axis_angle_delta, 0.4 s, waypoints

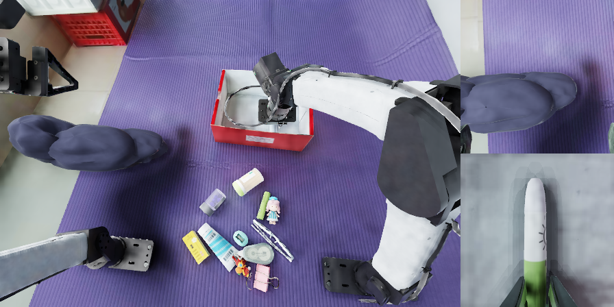R 418 -90 24, 33 -2 -94, 3 -100 3, 18. L 278 351 310, 48 -1 -88, -2 -100 0, 98. Camera 56 -5 560, 40 7 -92, 9 -100 -4

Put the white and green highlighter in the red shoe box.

right position: 0.0 0.0 0.0; rotation: 1.00 0.04 0.01 0.6; gripper: 3.2
